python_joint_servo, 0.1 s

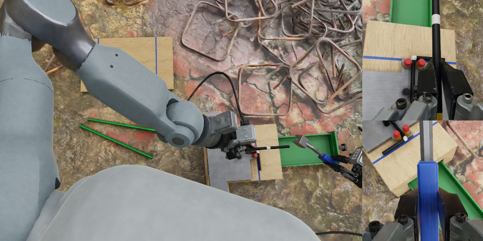R joints 7 0 -81 98 35 9 -46, 292 -340 248, 9 57 -81, 98 -20 -3, 16. L joints -10 -64 96 -112 -86 9 -21, 261 -139 225, 10 -67 -73, -91 -37 21, 8. Camera 108 20 1174, 18 6 -98, 31 -95 0
right.servo_j([0.121, 0.005, -1.417, 1.706, 0.605, 0.156, -0.806])
right.gripper.move(0.016)
left.servo_j([-0.166, -1.111, 1.670, -1.957, -1.498, 0.155, -0.372])
left.gripper.move(0.008)

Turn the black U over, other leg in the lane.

right.servo_j([0.133, 0.053, -1.406, 1.582, 0.679, 0.306, -0.883])
right.gripper.move(0.000)
left.servo_j([-0.166, -1.110, 1.671, -1.956, -1.501, 0.158, -0.378])
left.gripper.move(0.000)
